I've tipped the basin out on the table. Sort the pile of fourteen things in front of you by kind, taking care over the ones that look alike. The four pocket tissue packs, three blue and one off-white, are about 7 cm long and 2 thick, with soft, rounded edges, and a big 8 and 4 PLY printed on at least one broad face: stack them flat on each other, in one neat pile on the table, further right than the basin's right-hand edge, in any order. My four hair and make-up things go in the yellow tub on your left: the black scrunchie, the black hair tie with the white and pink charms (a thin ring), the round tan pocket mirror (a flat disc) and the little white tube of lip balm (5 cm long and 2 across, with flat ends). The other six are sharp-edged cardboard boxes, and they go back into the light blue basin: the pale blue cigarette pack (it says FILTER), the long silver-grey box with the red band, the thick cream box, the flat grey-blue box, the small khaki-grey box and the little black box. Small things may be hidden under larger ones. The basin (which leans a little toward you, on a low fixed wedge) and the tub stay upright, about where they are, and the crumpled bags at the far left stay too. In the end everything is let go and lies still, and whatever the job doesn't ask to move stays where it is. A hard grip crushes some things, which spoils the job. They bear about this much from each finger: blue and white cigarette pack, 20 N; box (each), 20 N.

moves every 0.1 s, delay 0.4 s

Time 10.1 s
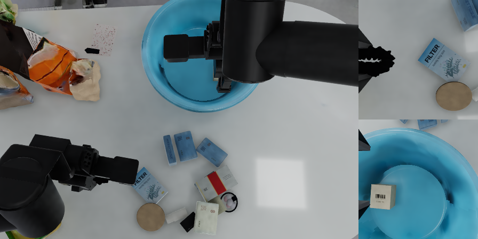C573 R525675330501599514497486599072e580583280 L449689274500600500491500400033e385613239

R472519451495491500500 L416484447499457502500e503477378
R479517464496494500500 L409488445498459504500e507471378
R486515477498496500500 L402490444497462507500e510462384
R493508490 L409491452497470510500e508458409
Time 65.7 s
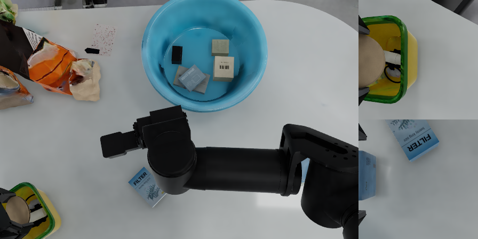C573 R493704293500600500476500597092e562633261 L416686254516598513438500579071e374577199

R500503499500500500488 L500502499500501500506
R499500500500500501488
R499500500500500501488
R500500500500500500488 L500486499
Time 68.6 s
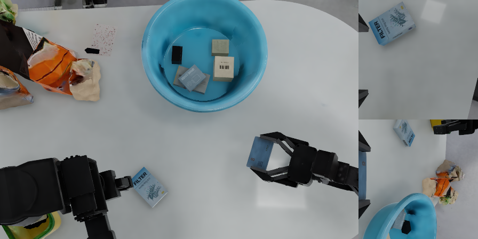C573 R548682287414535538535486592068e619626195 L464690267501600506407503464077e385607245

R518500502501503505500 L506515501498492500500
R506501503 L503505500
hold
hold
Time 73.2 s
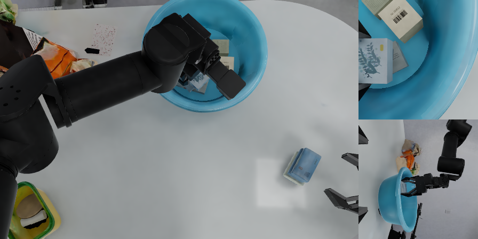C573 R586681277416500554554500584085e611633188 L511693342502598518431514429056e445617280

hold
L501501499501501500514
L501501498501501501513
L500493497500500501510
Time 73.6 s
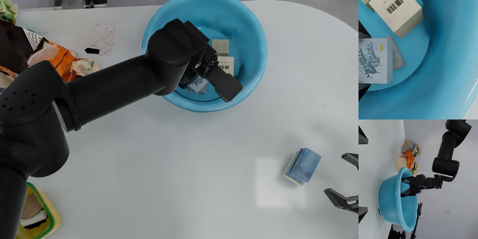C573 R586681277416500554554500584085e611633188 L510699343501598518431514429056e449618279

L500484497
L500467496
L500455494
L501448494
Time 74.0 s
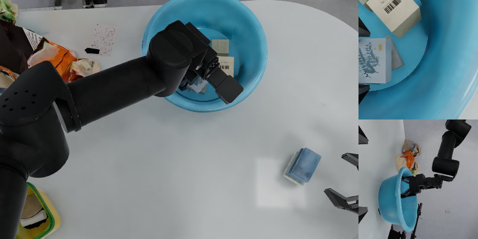C573 R586681277416500554554500584085e611633188 L511699342501598518430513430067e448618279

L502447494
L501459496
L501471498
L499486499
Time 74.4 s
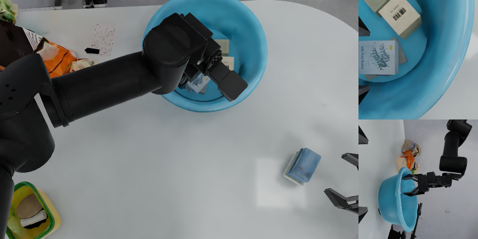C573 R586681277416500554554500584085e611633188 L510686339500599517431512429067e443615280

L500494501
hold
hold
hold
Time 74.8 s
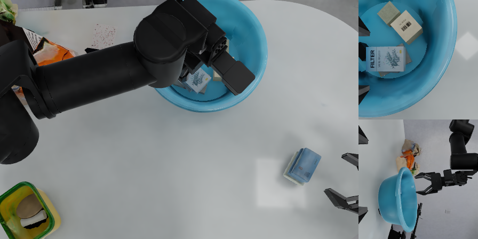C573 R586681277416500554554500584085e611633188 L511672337500598518430513429067e438611282

hold
hold
hold
hold
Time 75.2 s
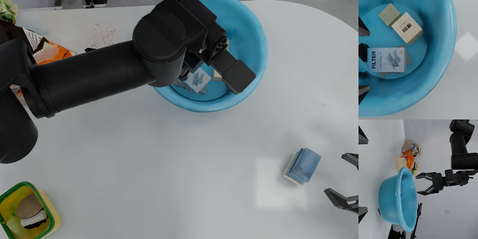C573 R586681277416500554554500584085e611633188 L511672337500598518430513429067e438610282

hold
hold
hold
hold
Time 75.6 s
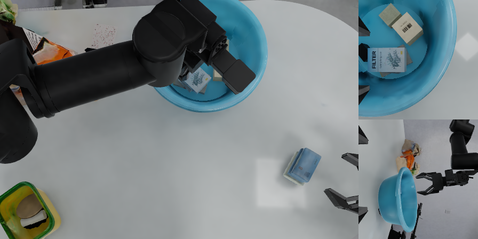C573 R586681277416500554554500584085e611633188 L510672337501598518430513429067e438610282

hold
hold
hold
hold
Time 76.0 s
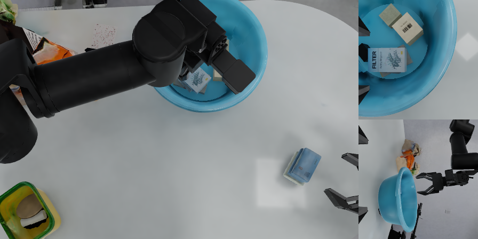C573 R586681277416500554554500584085e611633188 L510671337500598518430513429067e438610282

done
